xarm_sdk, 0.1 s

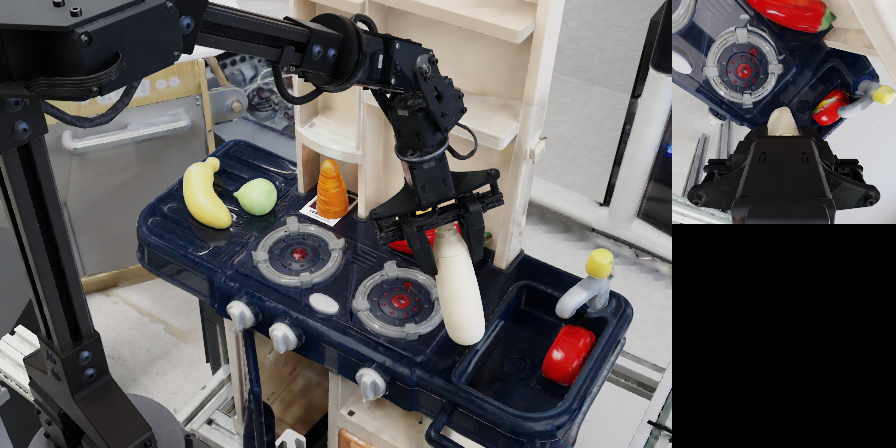R 284 -77 99, 11 -25 -96, 72 -64 25, 27. Camera -167 -299 550, 61 45 -65, 59 -81 0
arm.set_servo_cartesian([284.1, -76.8, 99.4, 165.3, 6.4, 46.7])
arm.set_gripper_position(457)

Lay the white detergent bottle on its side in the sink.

arm.set_servo_cartesian([284.2, -88.0, 94.6, 164.4, 19.2, 58.1])
arm.set_gripper_position(0)
